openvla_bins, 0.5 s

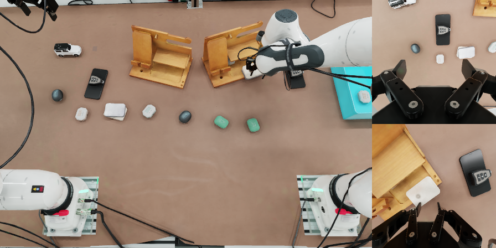R 325 -224 1104, 2 33 94, 95 30 -13, 50. L -470 -350 793, -3 36 93, 97 22 -5, 88. Camera 1045, -3 -32 -95

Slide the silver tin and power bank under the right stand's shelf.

133 143 122 127 99 43 145 128 128 128 128 128 128 254
